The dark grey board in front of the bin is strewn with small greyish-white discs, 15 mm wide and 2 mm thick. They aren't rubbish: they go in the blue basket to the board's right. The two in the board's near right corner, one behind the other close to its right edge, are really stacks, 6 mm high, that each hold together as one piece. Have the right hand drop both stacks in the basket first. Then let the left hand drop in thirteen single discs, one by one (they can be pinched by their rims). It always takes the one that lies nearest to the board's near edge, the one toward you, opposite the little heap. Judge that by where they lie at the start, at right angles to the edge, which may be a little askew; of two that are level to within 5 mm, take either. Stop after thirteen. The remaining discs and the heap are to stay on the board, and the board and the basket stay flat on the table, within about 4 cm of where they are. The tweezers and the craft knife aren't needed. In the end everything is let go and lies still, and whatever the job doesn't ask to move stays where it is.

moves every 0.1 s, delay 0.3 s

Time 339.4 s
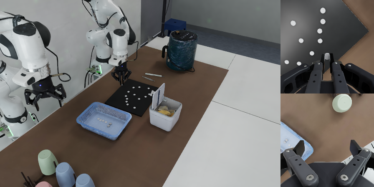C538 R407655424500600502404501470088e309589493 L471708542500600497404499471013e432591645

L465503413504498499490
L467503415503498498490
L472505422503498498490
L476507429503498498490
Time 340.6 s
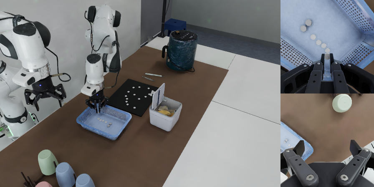C538 R407655424500600502404501470088e309589493 L442718487496600499404496472013e445617604

L507500492500498494490
L507500494500498494490
L506501495501498494490
L506502496501498495490
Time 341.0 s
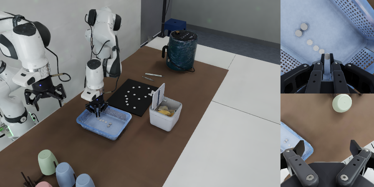C538 R407655424500600502404501470088e309589493 L441722485495600500404495472013e445621600

L504502497501498496490
L502502498
L502502499
L502501500
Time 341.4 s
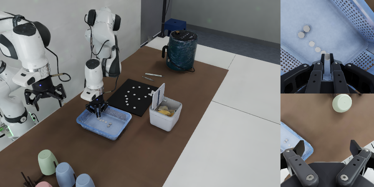C538 R407655424500600502404501470088e309589493 L442722484499600500405499470013e444621600

hold
hold
hold
hold
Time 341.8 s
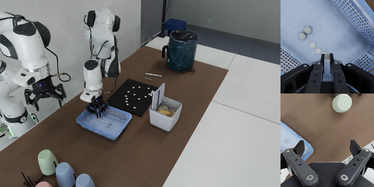C538 R407655424500600502404501470088e309589493 L443723483500600500405500469013e444622599

hold
L499496501500500500521
L499493501500500500521
L501479504500500500521
L502467507500501500513
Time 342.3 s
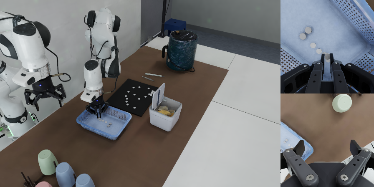C538 R407655424500600502404501470088e309589493 L443723483500600500405500469013e444622599

L510461524
L517458541
L528469564
L535481585
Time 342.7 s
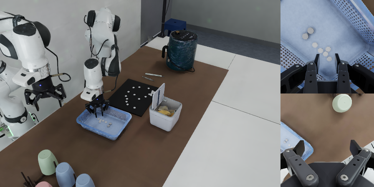C538 R407655424500600502404501470088e309589493 L444719483501600500405501469033e444621600

L539491598
L539497605
L538499606
L536500605
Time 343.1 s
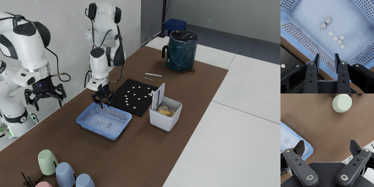C538 R407655424500600502404501470088e309589493 L456710497502600501405502470033e445609612

L534499600
L533499595
L529501585
L526503577497499500500
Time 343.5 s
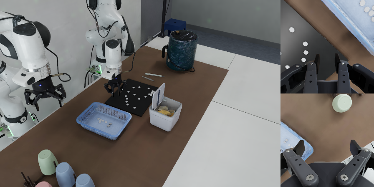C538 R407655424500600502404501470088e309589493 L468710520500600503405501470033e443599627

L520515564497499500500
L515526554496499500500
L509540540496500501500
L505550531497500501500
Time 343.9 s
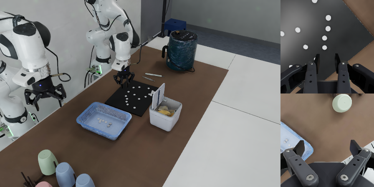C538 R407655424500600502404501470088e309589493 L480711544501600503405502470033e437592640

L501547522497500501500
L500542514
L501530509
L502519507
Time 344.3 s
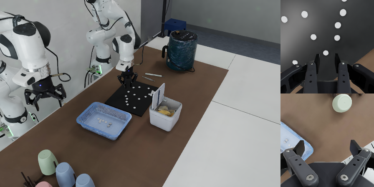C538 R407655424500600502404501470088e309589493 L482720553501600502405502470033e437591643

L504511507
L504506507
L504505507
L504505507
